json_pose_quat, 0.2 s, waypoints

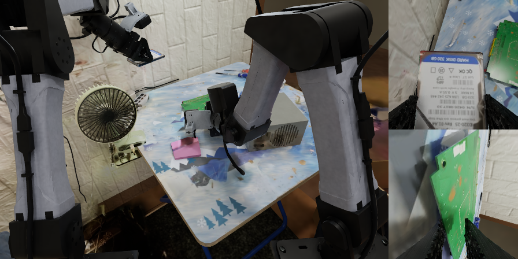R 442 -61 24, 89 12 -43, 43 8 90, 23. L 549 144 178, 46 -50 -73, -74 -68 0, 67. Camera -153 12 461, 76 -1 -64, -5 -100 -4
{"right": {"position": [0.442, -0.061, 0.024], "rotation": [0.355, 0.552, 0.641, 0.397], "gripper": 0.023}, "left": {"position": [0.549, 0.144, 0.178], "rotation": [0.145, 0.852, -0.376, 0.334], "gripper": 0.067}}

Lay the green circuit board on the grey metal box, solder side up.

{"right": {"position": [0.449, -0.055, 0.023], "rotation": [0.344, 0.546, 0.650, 0.400]}, "left": {"rotation": [0.144, 0.852, -0.376, 0.334], "gripper": 0.056}}
